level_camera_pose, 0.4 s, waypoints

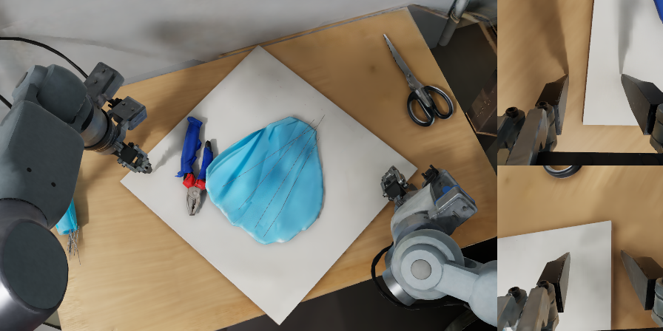R 268 1122 419, 9 72 69, 73 42 -54, 47. L -194 1125 448, 25 96 7, 80 -17 -58, 47. Camera 1143, 0 93 37, 100 0 0
R567781355509572569573542446047 L451781362525596507580483442047

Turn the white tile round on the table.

R567780355509572569573542446046 L454781360524597503579482442046
